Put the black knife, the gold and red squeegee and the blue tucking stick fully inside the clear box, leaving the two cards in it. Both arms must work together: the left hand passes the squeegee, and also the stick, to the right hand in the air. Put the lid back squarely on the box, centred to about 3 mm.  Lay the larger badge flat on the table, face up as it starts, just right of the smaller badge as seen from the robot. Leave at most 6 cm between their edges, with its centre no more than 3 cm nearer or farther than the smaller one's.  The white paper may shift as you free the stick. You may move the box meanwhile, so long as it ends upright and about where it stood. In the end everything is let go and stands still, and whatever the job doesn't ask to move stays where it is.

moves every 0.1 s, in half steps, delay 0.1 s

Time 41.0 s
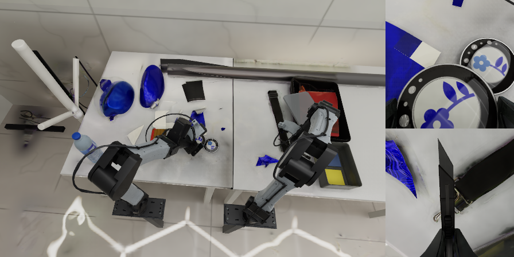C560 R613712343497600493565508576009 L507721360554572544560504420084

R561466469510542492491 L575468515510498492490
R548468476508534493491 L565468517510498492490
R557472471508538493491 L574466512511500490490
R563476469508542493491 L576468513511500490490
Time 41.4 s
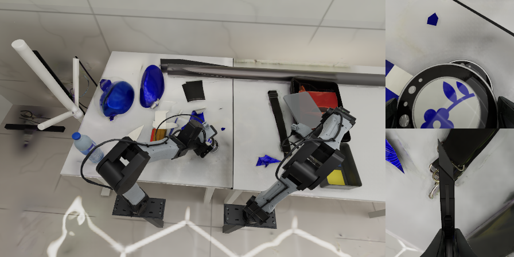C560 R622710337497600494578506562009 L517721358556571542557503418084

R551482475507534494491 L566468515510498492490
R560486470504540495492 L576468511509500489490
R563488468503542497492 L579466510509500489490
R553488476504534495492 L567468511509498491490
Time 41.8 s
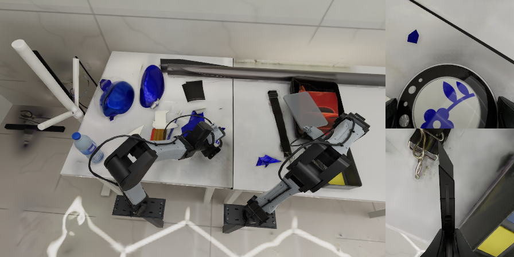C560 R630709332497600496588504547009 L527721357558570541555504416084

R558488470504538495492 L575468510509500491490
R562488467504542495492 L580468508507500490490
R555486477504536495492 L567470511507500490490
R561488469504540495492 L566476506507500490490
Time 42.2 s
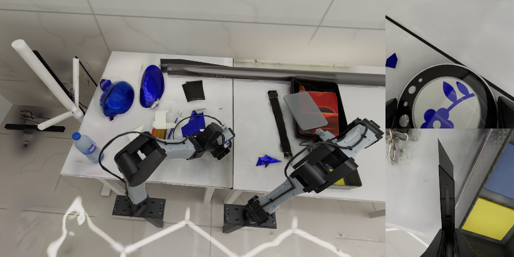C560 R639710326497600496595504530009 L538720355561568539552503414084

R562488465503542497492 L561482506507500490490
R551488475504534495492 L556482508509500491490
R555498472504538495492 L552490511509500491490
R550506472503538497492 L545496512509496491490
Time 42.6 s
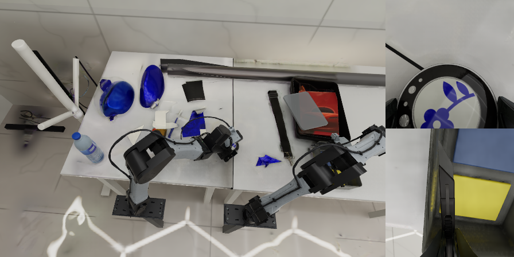C560 R648710320497600497599504512009 L545722354563568537549503413084

R545532483504530495492 L538506518509496491490
R533552491504520495492 L530510516509496491490
R518560499503510493492 L525506518507494490490
R514540509503506493492 L521492516507494490490
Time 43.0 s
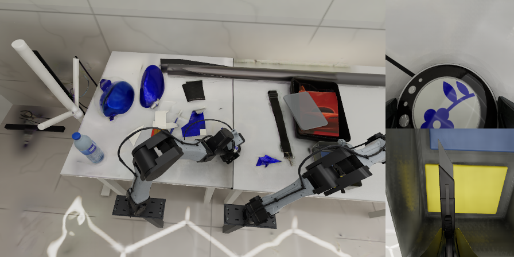C560 R652716316495600497600505499009 L548728353563568537548503412084

R513546510505504494491 L516494514506494492490
R513550510504504495491 L514496513508496493490
R511558509505502498491 L513500510507496494490
R510556511505502498491 L509504509506496496490
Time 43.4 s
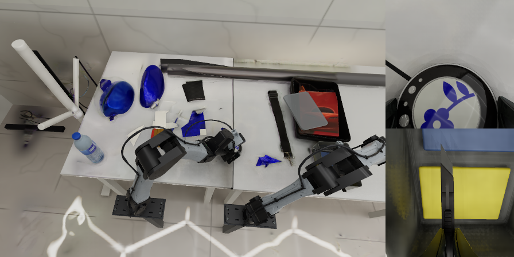C560 R653720316497600497600503498010 L549729354564566538549503413084

R508554510 L506504507504496495490
R507552510 L506502507504496495490
R504550506 L506502507503496497490
R501554503 L507502508503496497490
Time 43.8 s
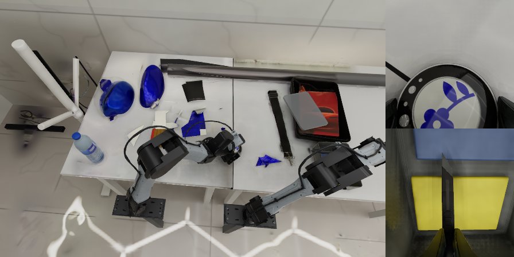C560 R654722317500600498600500498010 L550731355565566538549503413084

R499558502 L506502507503496497490
R498560499 L506502507
R498554495497504505491 L504502506
R497552492497504505491 L502502505
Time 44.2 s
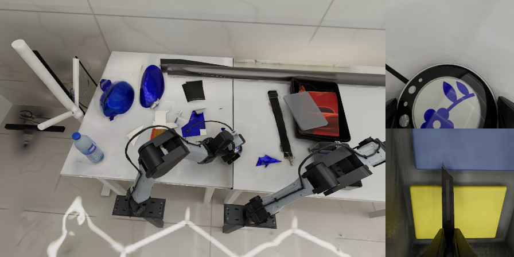C560 R654723319501600501600499499009 L550731355565565539549503413084

R495552491495504506491 L500502504
R493552490495504506491 L501502503
R494552489495504506491 L501502503
R494552489495504506491
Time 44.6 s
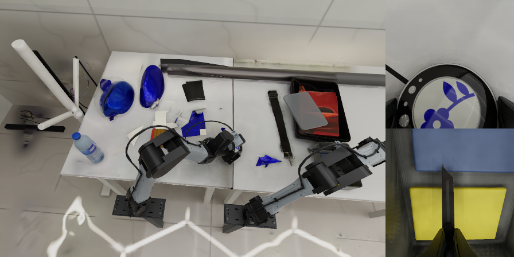C560 R655724319501600501600499499009 L550731355565564540550503413084

R495550487495504506491
R495550487495504506491
R495550487495504506491
R495550487495504506491
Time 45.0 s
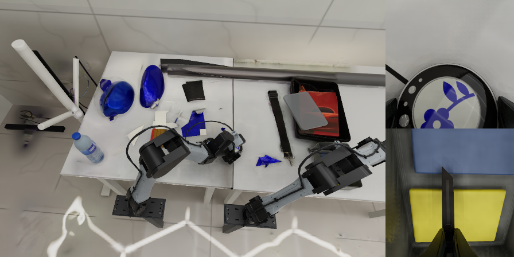C560 R655724319501600502600499499009 L551731355565564541550504414084

R495548487495504506491
R493548486494504508491
R493548486494504508491
R493548486494504508491
R493548486494504508491
R500500500500500500491 L500500500
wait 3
L500500500500500500516
L500500500500500500516
L500500500500500500512
hold
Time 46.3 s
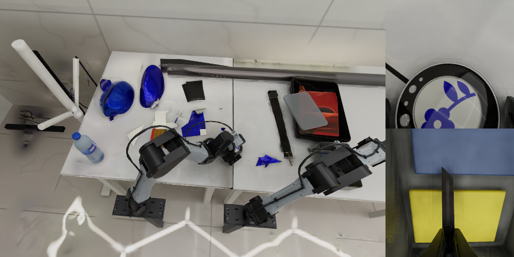C560 R655724319501600502600499499009 L550731356565564541551504414098

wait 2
R499500506 L500468500
R499496513 L497438501
R500496513 L496430500
R501492516 L475416506502494496495
R502490521 L458408514503488493495
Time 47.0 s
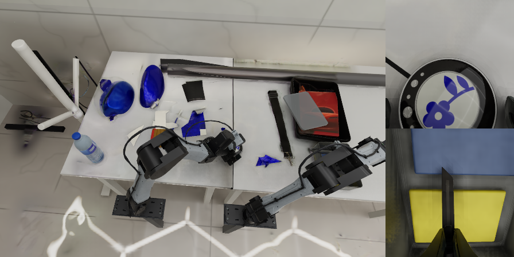C560 R655724319501600502600499499009 L549729355562567540551503414097

R502490525 L434426518502482492487
R503490528503500497491 L409454520500476496489
R503490528 L400480520499474497494
R504490528510500498491 L401490518498474499489
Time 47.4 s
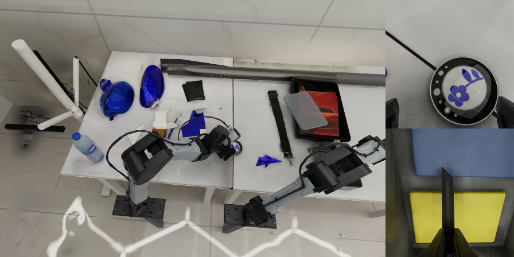C560 R655724320500600500600500499009 L540721356560566544557503418083

R505492531516500499491 L408482519500474496490
R506494534521502498491 L413474522501474494494
R507494538525502498491 L411472521503474493489
R507496538528502497491 L409474520503474493489
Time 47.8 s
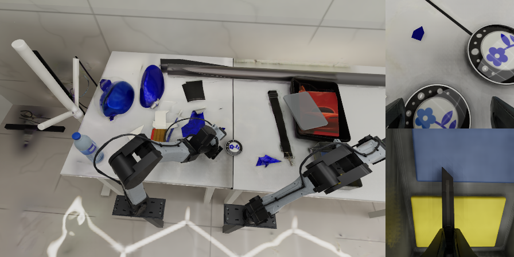C560 R655724322500600503600500499009 L525723357553569549566502425071

R505496537528502497491 L409480520503476495494
R505494537528502497491 L409480520503476495490
R505494537528502497491 L409480520503476495490
R505492537528500497491 L411482516501476494494
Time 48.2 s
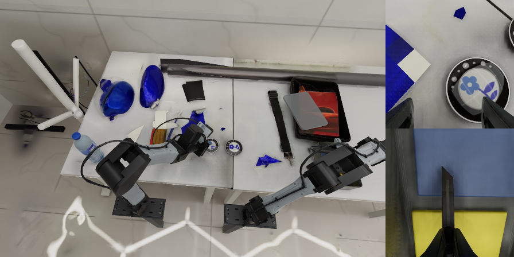C560 R655726325499599511600502498009 L511723360546570554575501434056

R505490537528500496491 L412482514500476496489
R506488536528502496491 L411486512500476496490
R506488534528502496491 L412488510500478496494
R507486532525500494491 L410490509500478496489
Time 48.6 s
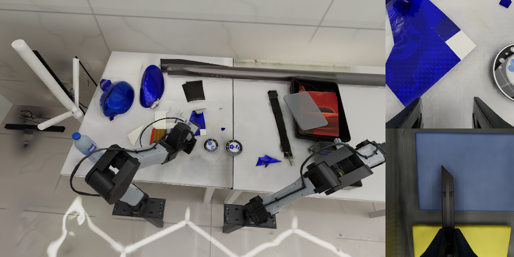C560 R655728327497598520600503498009 L496722362538571560584501445043

R506484529520500494491 L414490509500480496490
R507484528519500493491 L422490506502484496494
R507482523516500494491 L448488503502490496500
R506484520513500495491 L458490500502494496489
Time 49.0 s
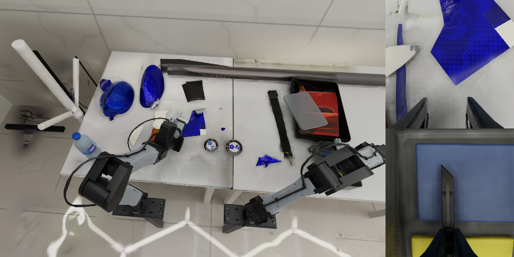C560 R655729329497597526600503498009 L482723364530572563591500458033

R505484518511500494491 L464488501503496497490
R506484516510502493491 L460488501503496497495
R506486516509502495491 L467488500503496497500
R505486513509502495491 L474488499
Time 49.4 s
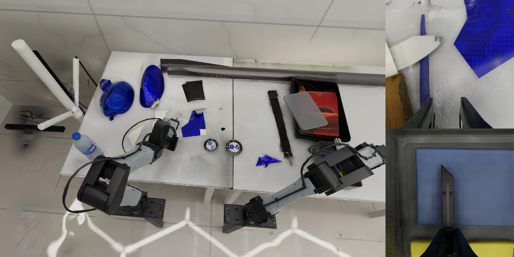C560 R655729330498596528600503498010 L475723365526572564593499462023

R505486513507502494491 L480488500503500497500
R505486513507500494491 L481490498503500497500
R504486511507500494491 L483488499505500498500
R504488511506502496491 L483486499505498498500
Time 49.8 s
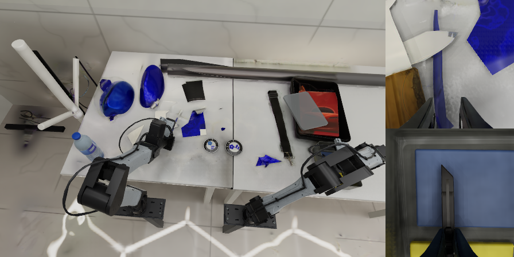C560 R655730330498596528600503498010 L472723365525573564594499465023

R504488511506502496491 L483486499
R502488510506500496491 L489486499505500498500
R503488508504500495491 L494486499505502498500
R503488508 L498488499505502498500
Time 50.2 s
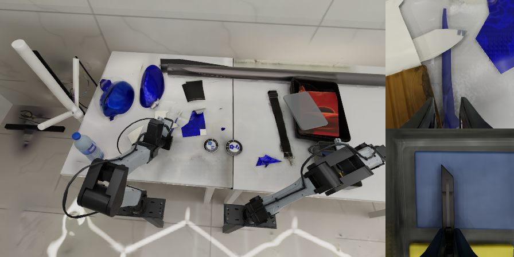C560 R655730331498596530600503498009 L470723365523573564594499467023

R502486505 L498486499506502496500
R503486503 L498486499506502496500
R503486503 L498486499506502496500
R503486503 L500486500505502498500
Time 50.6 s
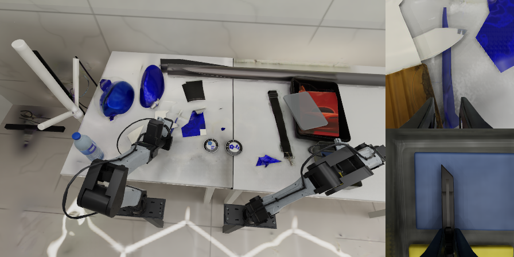C560 R655730331498595530600502498010 L469723365523573564594499467023

R504488502 L501490503
R504488502 L502496501
R504488502
R505488503
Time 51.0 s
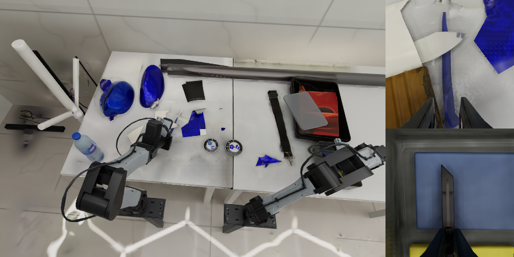C560 R655730331499595530600502498010 L469722365524572565594499466023

R504490502
R504494502
R502496501
R504496502
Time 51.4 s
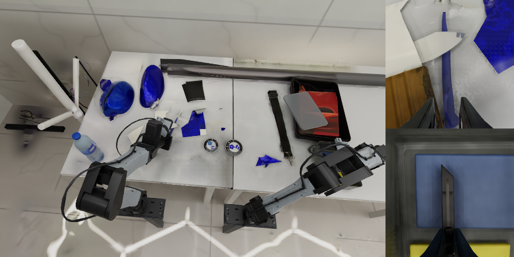C560 R655729331500595530600501498010 L469722365525572565594499466023

R502498501
R502498501
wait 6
R502498501500500500516
R502498501500500500516
R502498501500500500514
hold
hold
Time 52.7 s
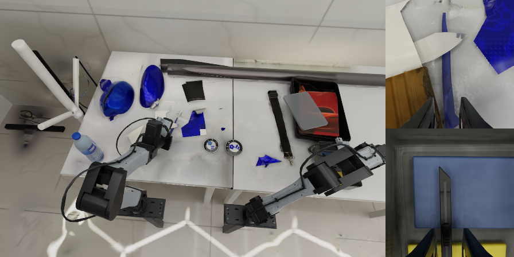C560 R656728331500595531600501498024 L469722365525572565594499466023

hold
R496472500488500501500 L508512521
R496442500478500501500 L516524541
R496448500478500499500 L515524540
R486450496473502501500 L514518546503496499500
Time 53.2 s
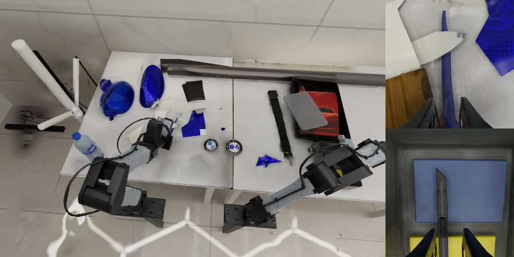C560 R658722332502596528600498498024 L470725367524573564594499466023

R477466483470504508500 L517502550508496497500
R482464481468504507500 L518504552508496497500
R487480485475504506500 L515504540505496498500
R482498483476502509500 L511504529505498498500
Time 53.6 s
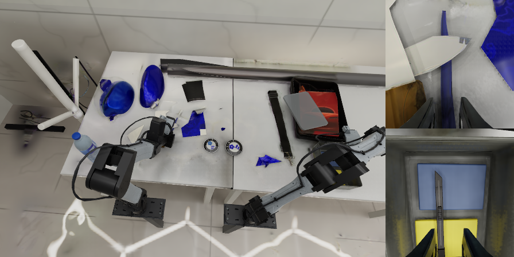C560 R658710333506598519600495498024 L471729371524573564594499466023

R480510482474502512500 L508502521
R487508485477502511500 L507506519
R491510491479502508500 L505510513
R489520491480502510500 L504514511
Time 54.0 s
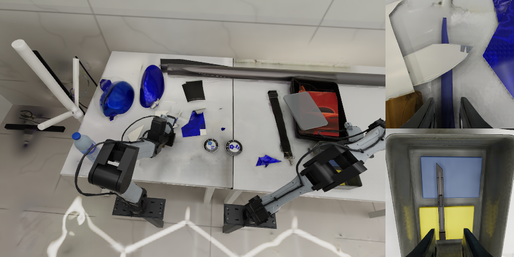C560 R657704332506599512600494498024 L472729373524571566594499466023

R487524490480502510500 L505514509
R493524492482502511500 L504518506
R493522492482502510500 L502518505
R494526493484502510500 L501516503
